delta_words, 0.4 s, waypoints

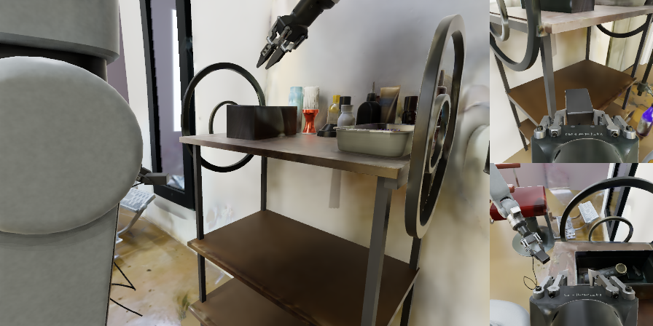R 47 -108 656, -57 64 51, 67 0 75, 33. L -275 205 726, 89 45 -1, 0 -1 -100, 44. Camera 83, 0 21 98, 100 0 0

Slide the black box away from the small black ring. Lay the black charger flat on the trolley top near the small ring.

R left 1 up 1 tipaway 0 open 1 L left 12 up 66 away 76 cw 8 tipright 1 close 34
